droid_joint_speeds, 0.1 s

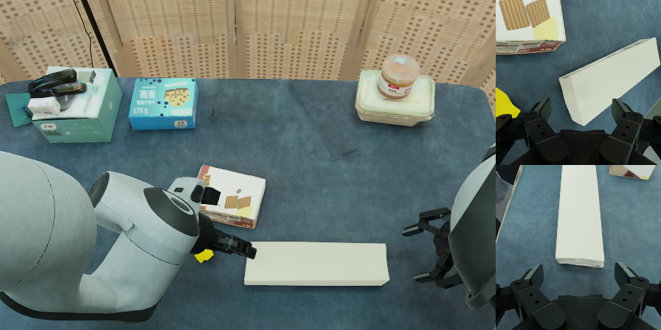R joints -9 15 -33 -139 40 112 153, 330 -410 85, 0 67 -75, 100 0 0, 85. L joints -2 8 -34 -149 -88 155 23, 345 -59 84, 1 -60 -80, -36 -75 56, 73. Camera 77 -79 860, 52 -1 -86, -1 -100 0

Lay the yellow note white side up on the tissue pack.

[0.02, 0.01, -0.02, 0.00, 0.01, -0.01, -0.02, 0.00, -0.11, 0.00, 0.13, 0.01, 1.26, 0.25, -0.62, 0.28]
